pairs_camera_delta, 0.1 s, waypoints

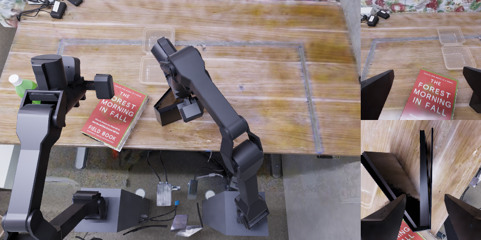R 5 -71 785, 1 23 97, 37 90 -22, 49. L -264 -121 690, 4 -49 87, 100 2 -3, 86. Camera 882, 0 -35 -94

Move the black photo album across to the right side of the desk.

R: position x=+0 y=+0 z=+0 rotation rx=-0.1 ry=-0.1 rz=+0.0 grip=+1
